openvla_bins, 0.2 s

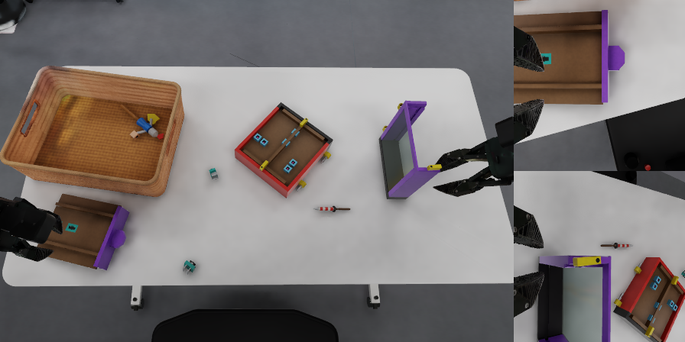R 394 19 813, -60 30 74, 1 -93 38, 30. L -429 147 782, 13 42 90, -25 89 -38, 35. Camera 872, 2 -39 -92

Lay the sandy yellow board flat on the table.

128 128 128 128 128 128 83 128 129 129 128 128 128 95
